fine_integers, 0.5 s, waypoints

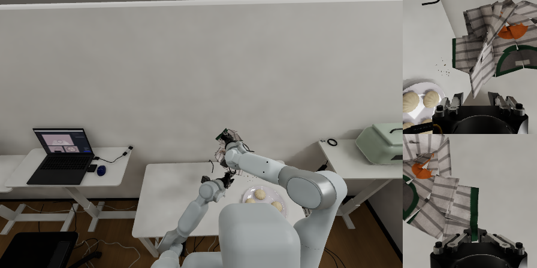R 690 -62 576, 93 4 -36, 18 81 55, 12. L 544 -116 345, 62 -58 -53, 49 -25 84, 47. Camera -82 76 1356, 70 0 -72, -2 -100 -2
69029,-6218,57597,5709,18818,4486,1179,54413,-11615,34459,19138,10012,3905,4669

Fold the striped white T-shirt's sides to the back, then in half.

69015,-6202,57571,5725,18808,4489,0,56885,-13162,32094,17713,10583,3315,4650
